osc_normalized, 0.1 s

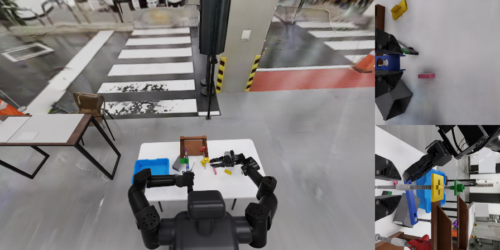R 492 -128 203, 1 96 -27, 100 -1 0, 24. L 456 67 100, 51 4 -86, -7 100 0, 26. Camera -84 47 1376, 65 1 -76, -2 -100 -3

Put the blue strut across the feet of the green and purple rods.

[0.000, 0.000, 0.000, 0.000, 0.000, 0.000, 0.53, 0.000, 0.001, 0.011, 0.000, 0.000, 0.000, 1.00]
